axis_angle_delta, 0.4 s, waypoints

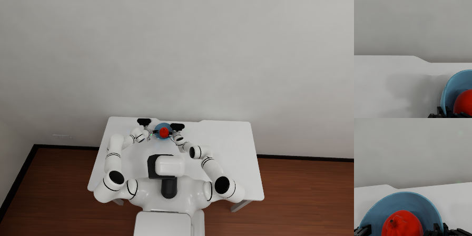R 539 26 65, 67 23 -71, 9 -97 -24, 7. L 546 165 63, 57 -16 -80, -8 -99 15, 6. Camera -197 -49 1344, 56 3 -83, 3 -100 -2

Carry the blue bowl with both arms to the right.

right position: -0.5 -0.2 6.1; rotation: -0.05 -0.89 -0.45 0.1; gripper: 0.0
left position: -0.4 -0.5 6.1; rotation: -0.95 0.32 0.05 0.1; gripper: 0.0
